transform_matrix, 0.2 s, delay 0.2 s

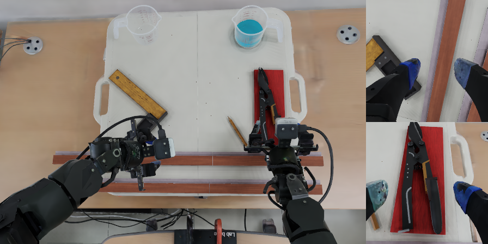R 361 -175 65, 86 0 -51, 0 -100 1, 75. L 286 121 69, 20 -38 -91, -98 -14 -15, 41. Camera 134 -7 887, 27 7 -96, 1 -100 -7
right matrix: 0.507 0.001 0.862 0.361 0.007 -1.000 -0.003 -0.175 0.862 0.008 -0.507 0.065; gripper: 0.075
left matrix: 0.068 -0.978 0.197 0.286 -0.916 -0.139 -0.377 0.121 0.396 -0.154 -0.905 0.069; gripper: 0.041

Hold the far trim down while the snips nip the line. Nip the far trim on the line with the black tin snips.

right matrix: 0.506 0.000 0.863 0.362 0.006 -1.000 -0.003 -0.175 0.863 0.007 -0.506 0.064; gripper: 0.076
left matrix: -0.056 -0.985 0.165 0.269 -0.934 -0.006 -0.357 0.112 0.353 -0.174 -0.919 0.069; gripper: 0.040
